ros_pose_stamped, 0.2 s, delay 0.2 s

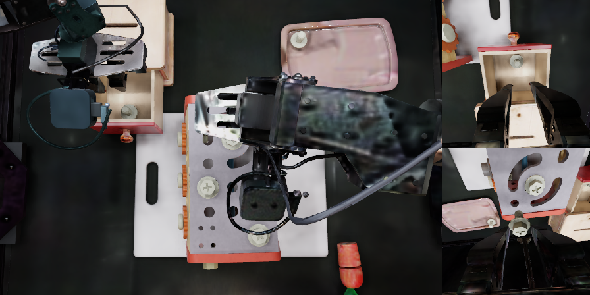R 111 -37 226, 25 3 -97, 2 100 4, 30. L 165 185 130, -22 -1 -98, -2 100 0, 22. Camera 1 4 698, 12 1 -99, 0 -100 -1
right_pose: {position: {x: 0.1110, y: -0.0374, z: 0.2264}, orientation: {x: 0.012, y: 0.992, z: 0.017, w: 0.126}}
right_gripper: {position: 0.0300}
left_pose: {position: {x: 0.1653, y: 0.1850, z: 0.1300}, orientation: {x: 0.007, y: -0.994, z: 0.002, w: 0.109}}
left_gripper: {position: 0.0224}

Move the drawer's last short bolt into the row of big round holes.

right_pose: {position: {x: 0.1091, y: -0.0393, z: 0.2163}, orientation: {x: 0.004, y: 0.992, z: 0.005, w: 0.127}}
right_gripper: {position: 0.0000}
left_pose: {position: {x: 0.1654, y: 0.1852, z: 0.1300}, orientation: {x: 0.008, y: -0.994, z: 0.002, w: 0.109}}
left_gripper: {position: 0.0221}
